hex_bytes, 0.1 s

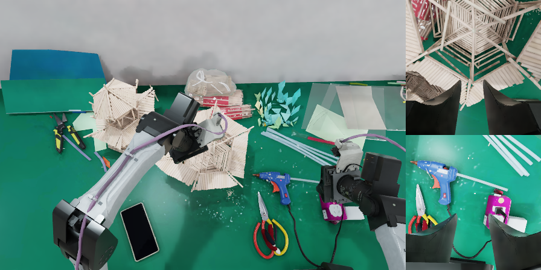R 369 739 198, -10 82 57, 99 1 16, 50. L -50 730 300, 30 93 22, 37 10 -92, 35. Camera 889, 1 90 44, 100 -1 0

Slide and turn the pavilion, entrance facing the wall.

8088067F97FB80B7FD6B38117F481B8008008009AE
